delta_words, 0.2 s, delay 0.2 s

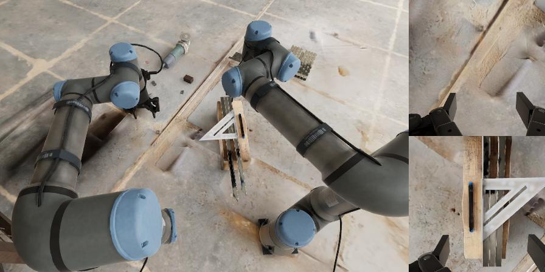R 163 687 600, 0 100 0, -100 0 -6, 88. L -239 729 546, 0 100 0, 100 0 7, 70. Camera 1007, 1 85 53, 100 -1 0

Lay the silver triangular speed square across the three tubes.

done
